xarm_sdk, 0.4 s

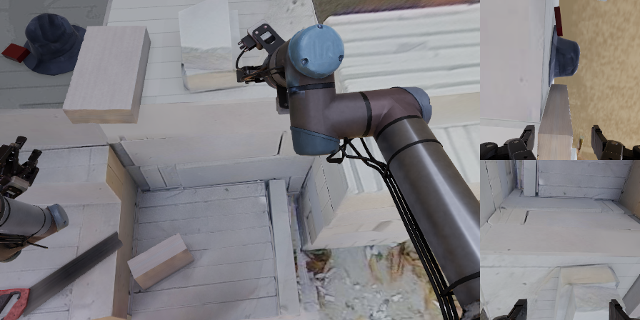R 614 -88 877, 57 15 -80, -12 99 9, 88. L 580 563 651, 96 -28 0, 2 6 100, 66. Camera 69 1 1480, 47 -3 -88, -4 -100 2
right.set_servo_cartesian([614.2, -87.7, 876.6, 173.4, 35.9, -176.7])
right.set_gripper_position(850)
left.set_servo_cartesian([579.6, 562.7, 650.5, 90.1, 3.5, 73.8])
left.set_gripper_position(637)

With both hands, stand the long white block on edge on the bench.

right.set_servo_cartesian([611.3, 98.5, 830.8, 165.7, 38.8, -178.4])
left.set_servo_cartesian([579.5, 562.7, 650.6, 90.1, 3.5, 73.8])
left.set_gripper_position(642)
